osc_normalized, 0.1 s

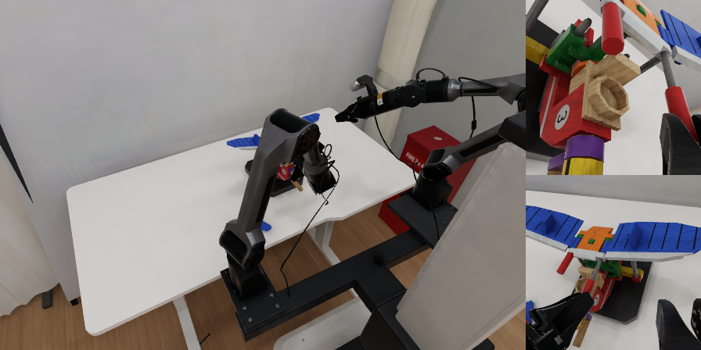R 265 -154 294, 68 42 -60, 39 -90 -19, 16. L 278 -23 179, 89 -28 -35, 4 -72 69, 12. Camera -392 449 840, 66 -33 -68, -45 -89 0

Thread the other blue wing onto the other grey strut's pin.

[0.000, 0.000, 0.000, 0.000, 0.000, 0.000, 0.69, 0.004, -0.002, -0.002, 0.020, 0.003, -0.002, 1.00]
